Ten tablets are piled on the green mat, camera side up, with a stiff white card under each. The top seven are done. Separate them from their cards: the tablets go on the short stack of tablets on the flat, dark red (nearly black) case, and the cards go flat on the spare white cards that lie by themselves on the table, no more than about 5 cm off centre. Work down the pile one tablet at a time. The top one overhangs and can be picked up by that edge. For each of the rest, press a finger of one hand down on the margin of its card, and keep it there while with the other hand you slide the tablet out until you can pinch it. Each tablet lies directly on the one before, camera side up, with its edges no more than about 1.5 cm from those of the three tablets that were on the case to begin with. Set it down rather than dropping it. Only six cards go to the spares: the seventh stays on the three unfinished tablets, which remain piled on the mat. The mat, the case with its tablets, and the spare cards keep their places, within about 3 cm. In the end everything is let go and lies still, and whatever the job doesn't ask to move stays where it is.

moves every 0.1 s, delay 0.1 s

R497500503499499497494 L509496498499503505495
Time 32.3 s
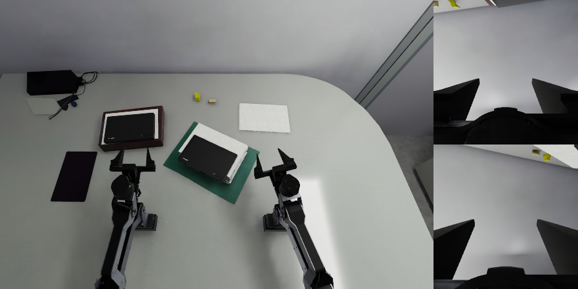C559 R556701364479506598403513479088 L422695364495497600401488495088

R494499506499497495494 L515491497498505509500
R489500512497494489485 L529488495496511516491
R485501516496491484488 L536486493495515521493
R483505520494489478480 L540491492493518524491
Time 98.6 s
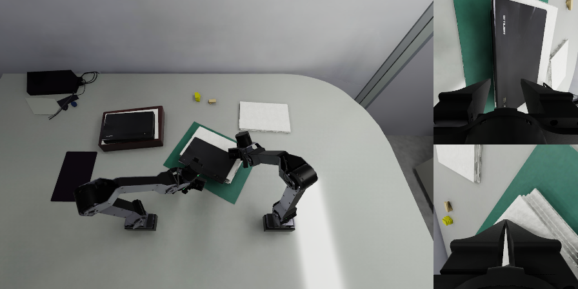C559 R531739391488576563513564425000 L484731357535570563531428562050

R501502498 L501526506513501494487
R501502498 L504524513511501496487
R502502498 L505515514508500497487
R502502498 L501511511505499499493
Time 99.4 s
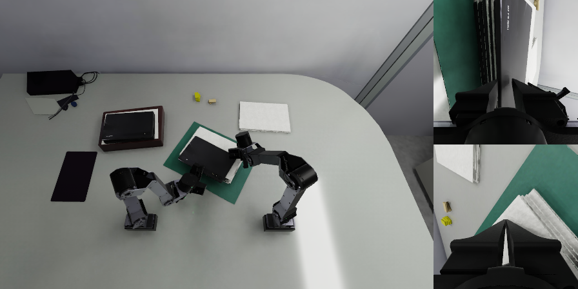C559 R531739391488577563514564424000 L487738362544545578521411540018

R500496500 L502480502513500493484
R501493500 L503482502511501493488
R502484501 L502487501506501496493
R502474503 L500491500502500499495
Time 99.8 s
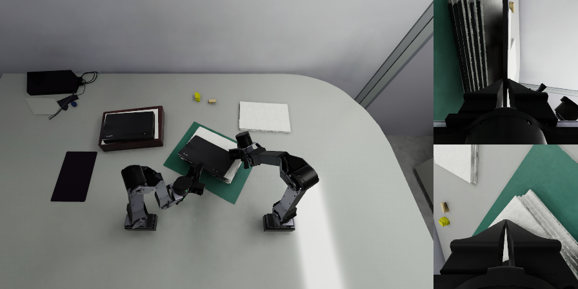C559 R533739388489579560515561422000 L487730363547527584512404524005

R500476508504500502500 L500484500501499500495
R497480512506500503500 L501475500501498499495
R495484513506500503500 L500463501501496498495
R495485512506500503500 L501453503502495496495
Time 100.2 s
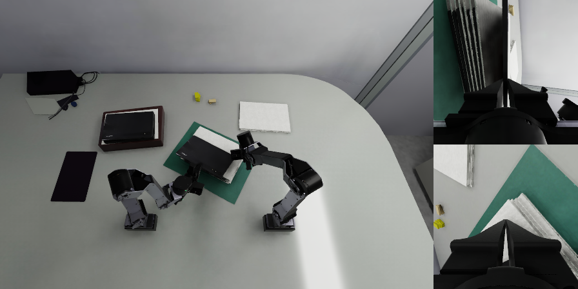C559 R534737387491581558516558420000 L485727362542532585519406527005

R494485512506500503500 L490444510504491493495
R495485512505500503500 L479440516504487492495
R496489509504500502500 L457452524504484493495
R498493506503500501500 L440463532504482494495
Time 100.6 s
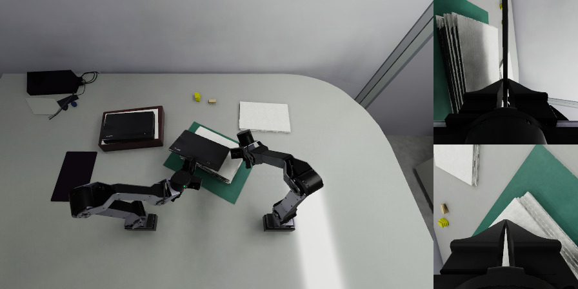C559 R534735388490580560515560422000 L479714365534531589514405528005

R493487499500504502514 L430477534503482496495
R487478494497509503511 L428486532503484497495
R470475485496512504519 L428489531503486497495
R459478479495514504511 L428490530504486497495
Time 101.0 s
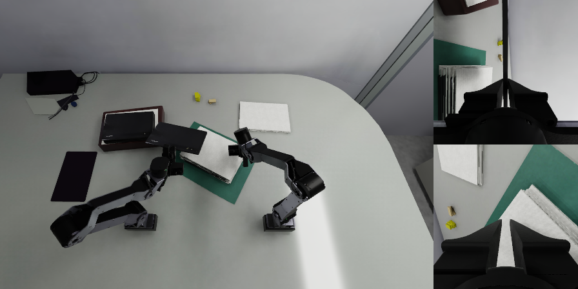C559 R531730387493580559504560420014 L454709376517531594507405530005

R452487474494513504516 L427491530505486498495
R451493474494514503511 L428491531505487498495
R450501472493514503516 L427493532505487499495
R448504472493514503511 L425494534505487500495
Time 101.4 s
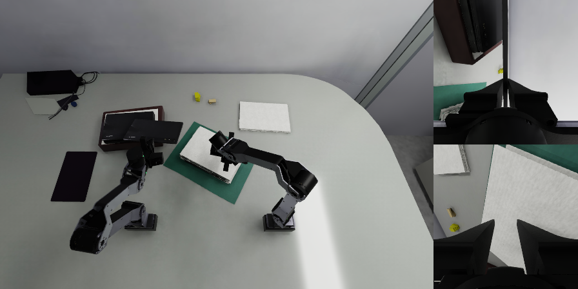C559 R511725375501585552478551417037 L424713387502532595499405532005

R451511474493515503519 L428494535506487501495
R454517475493515503514 L432496535506488501495
R470519483495511501515 L450498531505490502495
R483518491496506501508 L464499527505492502495
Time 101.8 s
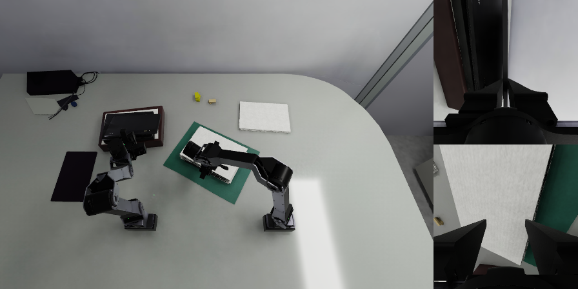C559 R496729367506589545460543419057 L404716396490532594494405531005

R494511496497503500500 L481493518505496502495
R498504498 L487490509505497502495
L491489504504498501495
L492489503504499501495
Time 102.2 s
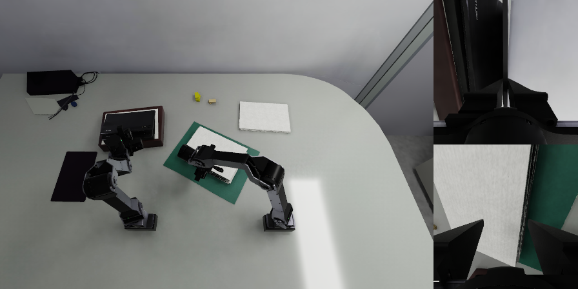C559 R493732365507590542456541420062 L399718401486531594494405530005

R500501498 L492488503504499501495
R501501498 L491488503504498501495
R500502499 L494489503504499501495
L497491502503499501495
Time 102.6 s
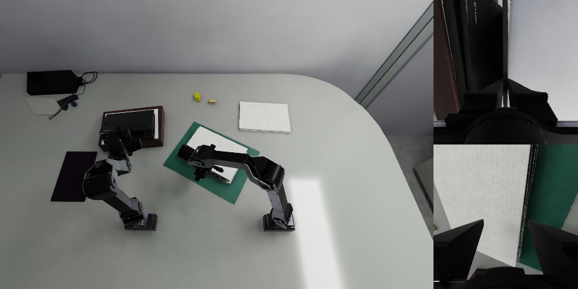C559 R493732365507590542456541420062 L397717402485530594494405529005

L498493502
L500495501
L500497501
hold
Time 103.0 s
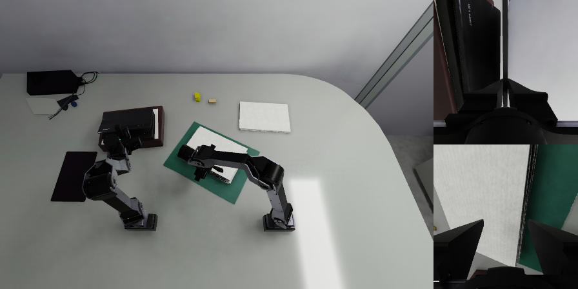C559 R493733365507590542456541420062 L397715402485528595495404527005

hold
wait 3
R504511498500501500500 L501507500
R507521495 L501514500
R507526495 L501517499497501499514
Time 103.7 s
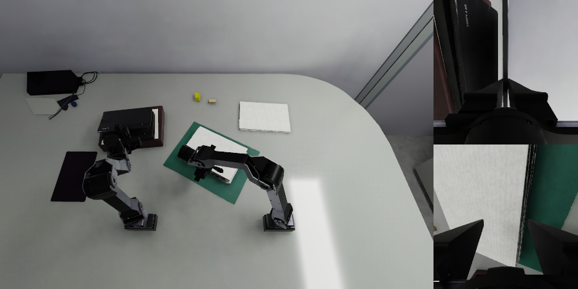C559 R494734365507590542455541420062 L396715403484525595495403525005

R505525497 L502517497493501499506
R502518499 L501515496488500498509
R501513499 L501518495482500497500
R497507495 L502517496480501497509
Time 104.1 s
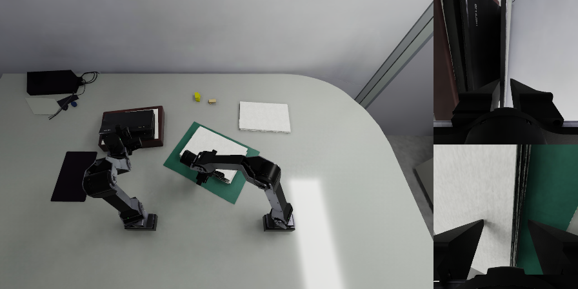C559 R495742364508591542455541420062 L396719402485534593493406533016

R495505491 L502516496480501497507
R492505485 L503516495481501497506
R491505482 L503516494483501497500
R492505484 L504513490489501498500
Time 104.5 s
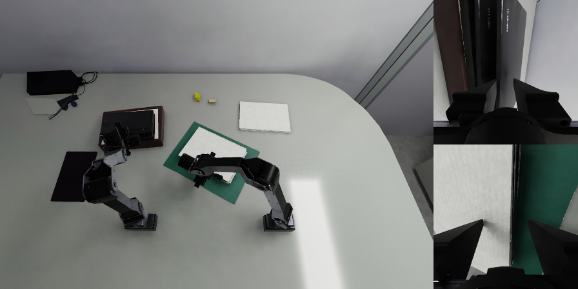C559 R492742360507590543454541421064 L396722402486555582489417554026

R495504486 L505511485494501499500
R498503491 L506511478495501500500
R500501495 L508514473494501499500
R503499500507501495490 L507509474494501499500
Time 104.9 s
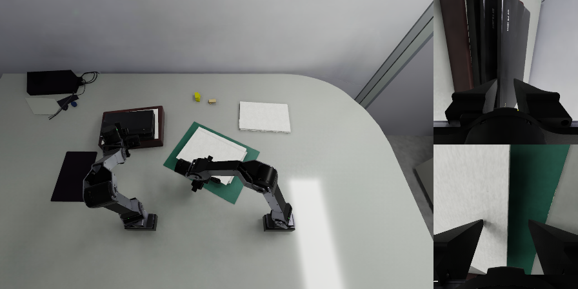C559 R490742357507590543455541421064 L397721397486556582490417555027

R504497503516501490490 L505505477494500499500
R504499504522499486481 L504501479494500498500
R503500506524499485485 L504499479493500498500
R504501506524499485480 L503499483493500498500
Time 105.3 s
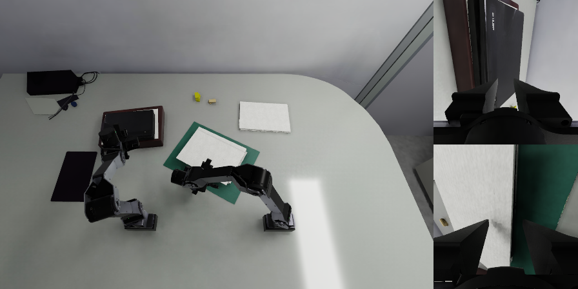C559 R492741359521572566462568437041 L398715393486555583490416554027

R503501505523499485486 L502501486494500499500
R501494503518500488482 L501507490494500499500
R499488501514500491488 L501514491493500498500
R498482501513499493488 L501518491493500498500
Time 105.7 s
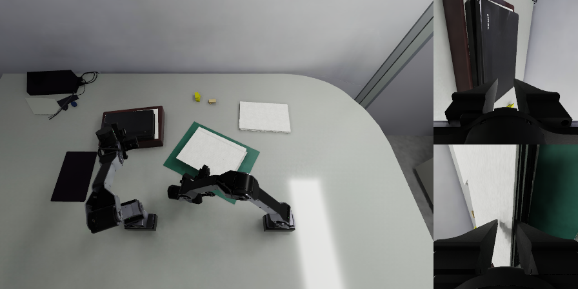C559 R494739360531548582476588458017 L398711392486554583491416553027

R498480501512499493493 L501518491493500498500
R500480502512499492487 L501518491493500498500
R500480504512499492490 L501518491493500498500
R500482503506500496500 L501513494495501499500
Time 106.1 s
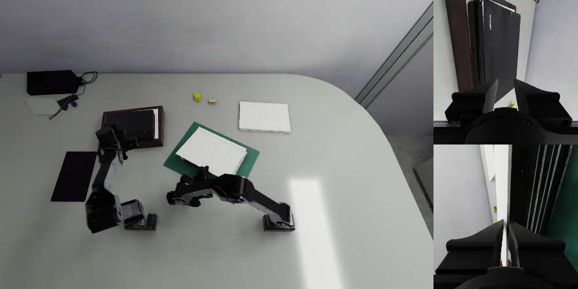C559 R494730361534529589484595475004 L398712391486556582490417555027

R499481502 L501509496497501499500
R499479502 L500506497
R499478502 L500504498
R499486502
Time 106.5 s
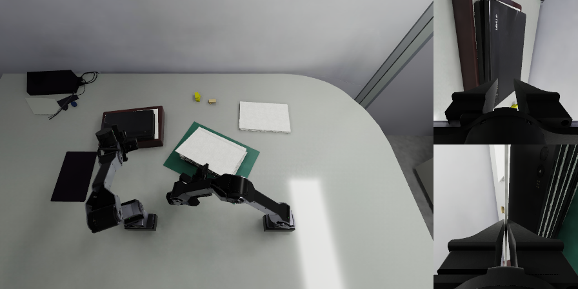C559 R494724361535528590486596475003 L398714390487558581490418557027

R500493502
R500497501
R500497501
R500497502
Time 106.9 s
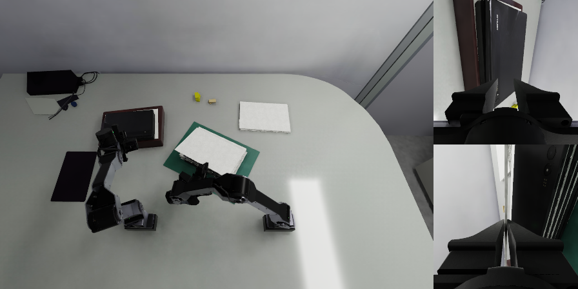C559 R494723361535528590486596475003 L398714390487558580490419557027

R500498502
R500498501
hold
hold
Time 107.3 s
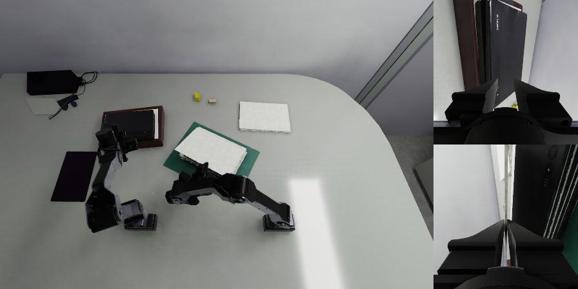C559 R494722361535528590486596476003 L398714390487558580490419557027

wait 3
R510497502
R519495503500498500498
R529493508500497500498
R535494512500497501498
R536495515499498501498
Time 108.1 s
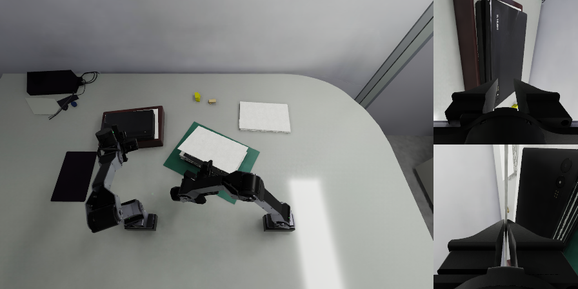C559 R500720363531528591488596475003 L398714390487558580490419557027

R534496515499498501498
R531498515
R530499515500499502498
R529500516500498501498
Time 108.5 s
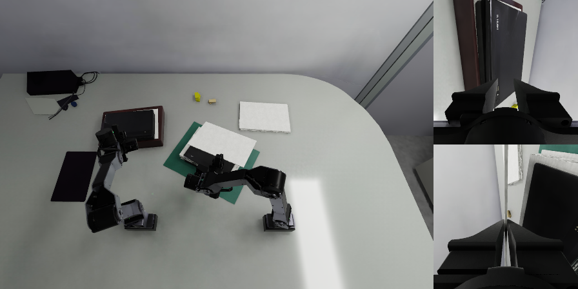C559 R512717371527528592490596473003 L398714390487558580490419557027

R529500516500498503499
R530501518499497503499
R532501520499497502498
R539501527500497502499
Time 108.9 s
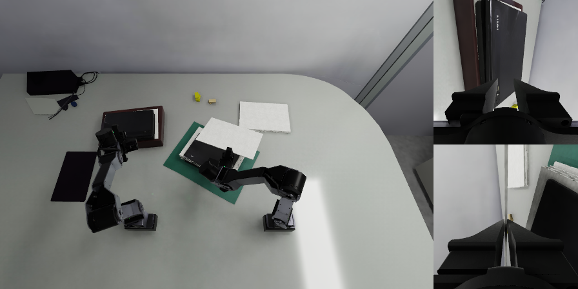C559 R522717379522530593490595472003 L398714390487558580490419557027

R544502532499496502499
R552503540499495502499
R555503544499494501499
R558505547499495501499
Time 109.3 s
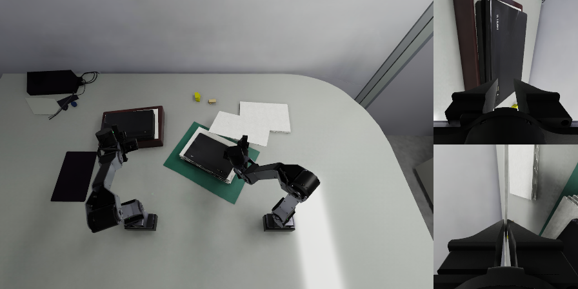C559 R540717395512532594493595469003 L398714390487558580490419557027

R556507548499495502498
R555511550498494501498
R553510553499494501498
R551515553500494501498
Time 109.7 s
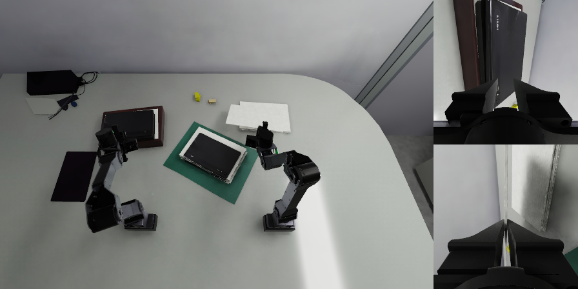C559 R558721412503535594495594465003 L398714390487558580490419557027

R548521553499492501498
R537529540499493501498
R527533529499495501498
R510527514497496501514
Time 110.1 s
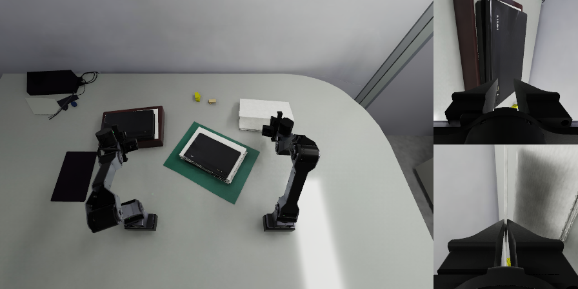C559 R575731430492536593498593464003 L398714390487558580490419557027

R502519504495498501508
R500512499492499501511
R500516497488499501506
R500519496485500501512 L509497498497501499505
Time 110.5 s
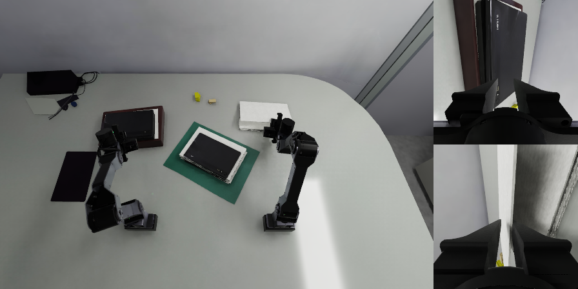C559 R576738431491544589497589455015 L398714390487558580490419557027

R500518497485500501508 L519493497495503498505
R500515498487499501508 L539489498490508497512
R500514499489500501500 L556484500488513495510
R500508495494500501500 L568487502485516493514
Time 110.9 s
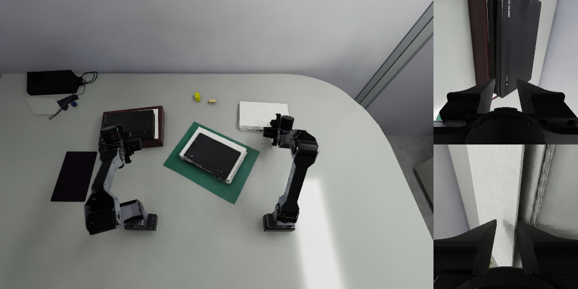C559 R576745429490562578497578437028 L410715386497572570491430571040

R499504490 L572491504483516493510
R498503483 L574497505481517493513
R499503478 L574501505480517492508
R497487480 L574504506480517492512
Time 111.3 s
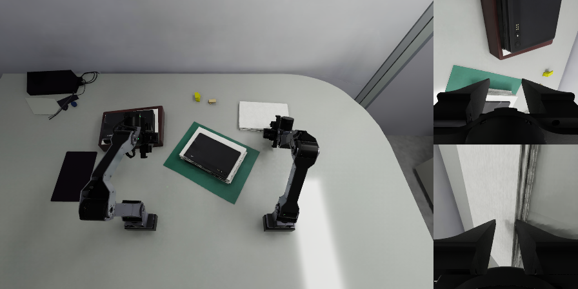C559 R576746424490564576496577436028 L437714387518586547500452588056

R496474482 L574506507480517492508
R484462474499499500493 L574509507480517492512
R473459464498498499493 L574512507480516492509
R458469454495496498486 L573515506480516492513
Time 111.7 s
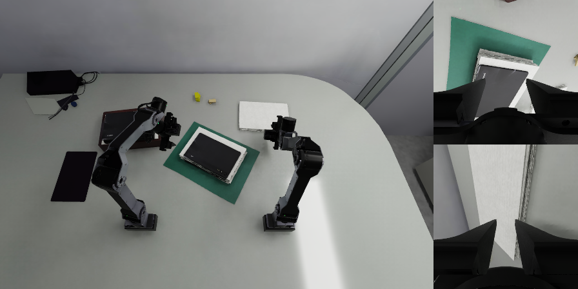C559 R571733415490564576498576435023 L463718389536592514516479596072

R452478451493495497489 L573517506481517492509
R446493453491493496489 L569520505482516493509
R443502457491493496494 L566522504483516493505
R442514466492493497493 L557523503486514494500
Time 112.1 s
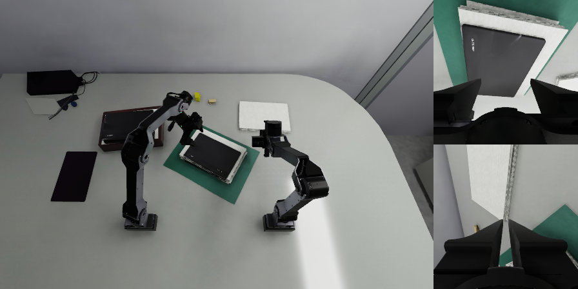C559 R551727398490572569507570428003 L488726390546587480534503594084

R444523474492494497500 L549523503488511495500
R457525485494496497500 L537519500492509497500
R467525492495497498500 L528515499495507497500
R483514498 L518507497498504498500
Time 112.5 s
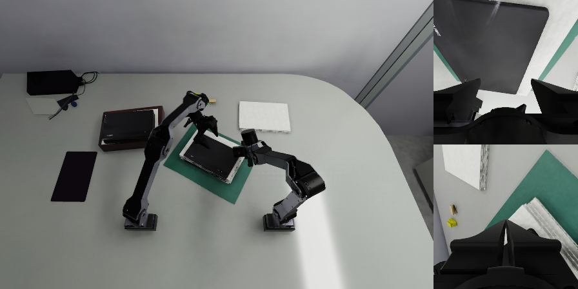C559 R534736390490578562514563423000 L500735391547580463544515588084

R492505500 L512500497501503499500
R498501501 L509497496
R498500501 L508497495
L508498494
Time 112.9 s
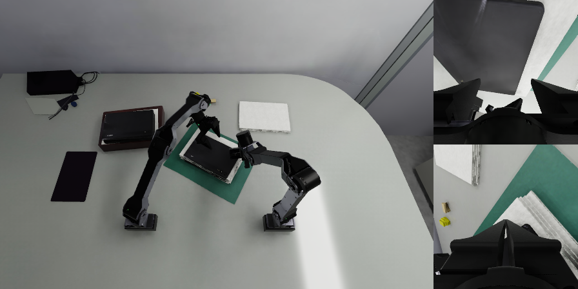C559 R533737390489578561515562423000 L501735392547580463545515588085

L508498495
L506499496
L503499499
hold
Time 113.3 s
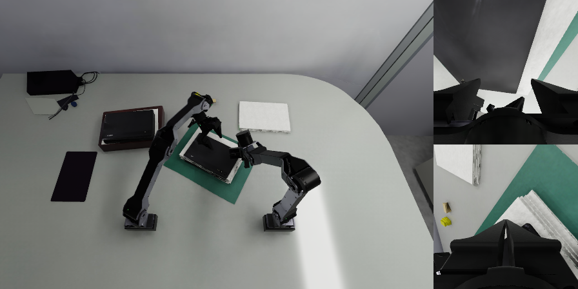C559 R532737390489578561514562423000 L503735391547580462546514588084

hold
hold
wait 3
R497509502 L502507499
R495517503500499500500 L504514498500502500500
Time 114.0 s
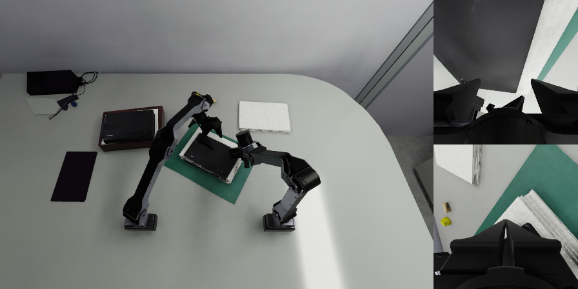C559 R532737390488578562513563424000 L504735391547580463547513587085

R497518501 L503514497
R500513499 L501512497
R501507498 L497507495
R502505497 L494504491
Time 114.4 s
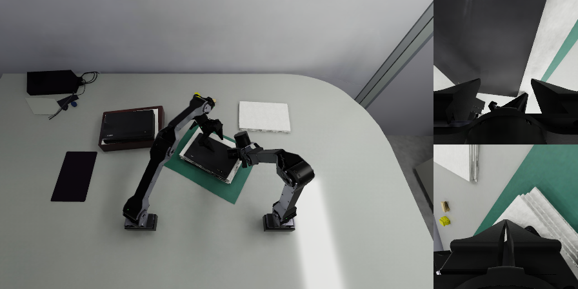C559 R530741392487577563513564424000 L504740390546580461548514587085

R502505496 L491500487
R502505496 L490499484499500501500
R502505496 L488500481
R502505496 L487500479497500501500
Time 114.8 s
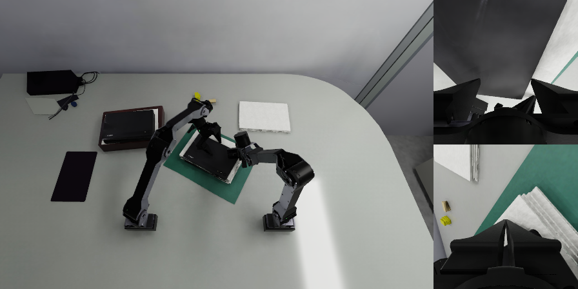C559 R530741392487576563513565425000 L501739385546580462548513587085

R502504497 L488501481497500501500
R502503497 L490502484
R502504497 L493502490
R502503497 L495501495
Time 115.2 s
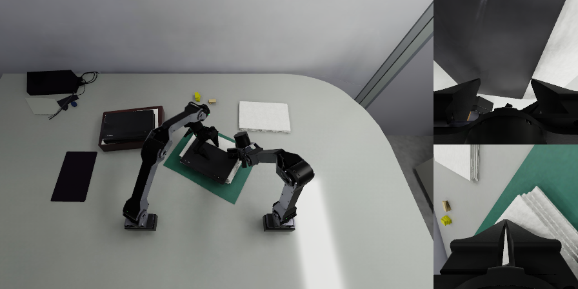C559 R530741392487576563513565425000 L498739379546580460549515586085

R502503497 L499493502
R502503497 L501484505
R502503498 L494480497512497502492
R502503498 L486481489525495502493
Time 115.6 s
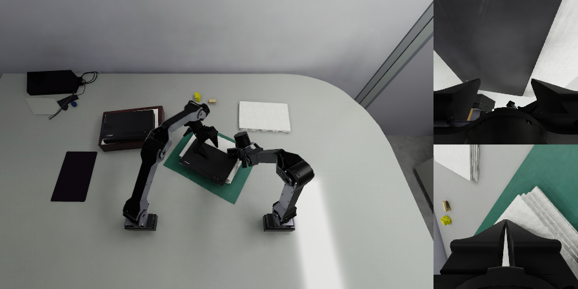C559 R530741392487576563513565425000 L498735380545582465547511588082

R502502498 L480481468532494503486
R501502498 L476488457535494504489
R501502498 L474496452537493504485
R501503498 L472500450540493504490
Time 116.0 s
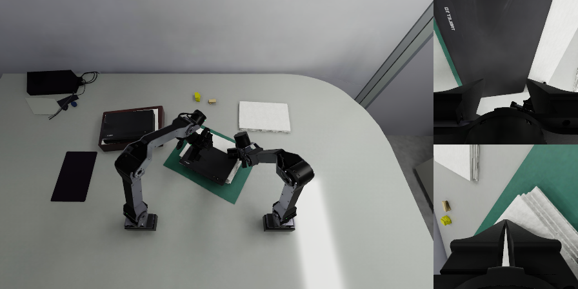C559 R530741392487576563513565425000 L492729371541591507541474587064

R501502498 L474508452539493503488
R501502498 L477514456537494503492
R501502498 L482519468526496502494
R501502498 L488520479515498502500
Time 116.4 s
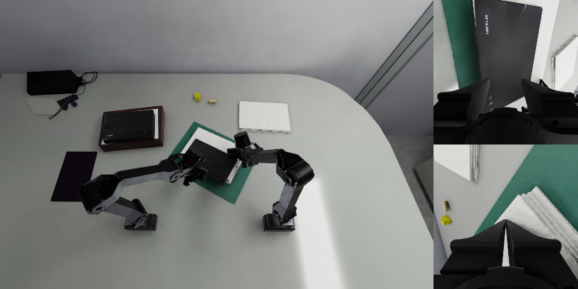C559 R530741392487576563513565425000 L484732356535578552537438569051

R501502498 L494512493507498501500
R501502498 L499505496
R501502498
R501502498
